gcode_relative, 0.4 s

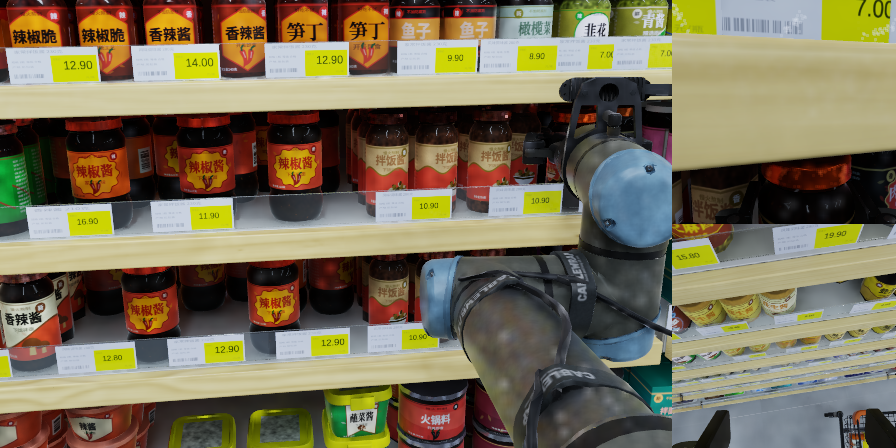R 371 -458 -124, 49 1 -87, -1 -100 -2, 88. L 490 244 87, 99 -13 2, -13 -99 1, 58. Camera -376 527 236, 96 2 -29, 2 -100 -1

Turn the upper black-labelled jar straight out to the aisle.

T2 G91 G1 X1.0 Y1.3 Z-0.2 A0.0 B0.3 C14.7 S46.1
